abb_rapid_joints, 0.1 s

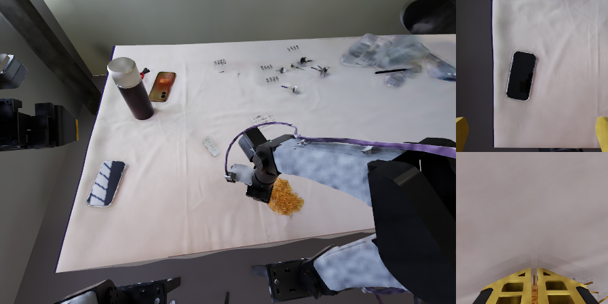R joints 21 96 48 -42 0 -42, 235 -142 12, -1 0 -100, 89 -46 -1, 0. L joints 14 78 97 -83 6 12, 278 281 312, 44 0 -90, 1 -100 0, 93. Camera 57 3 584, 50 -11 -86, -12 -99 6
T_ROB_R: MoveAbsJ [20.8,96.0,47.5,-42.3,0.1,-41.7], vmax, fine, tool0;
T_ROB_R: g_MoveTo 0.3;
T_ROB_L: MoveAbsJ [13.8,78.1,97.0,-83.1,6.0,11.9], vmax, fine, tool0;
T_ROB_L: g_MoveTo 92.8;

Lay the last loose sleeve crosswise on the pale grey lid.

T_ROB_R: MoveAbsJ [20.8,93.3,52.2,-49.2,-0.1,-41.1], vmax, fine, tool0;
T_ROB_R: g_MoveTo 0.0;
T_ROB_L: g_MoveTo 93.0;
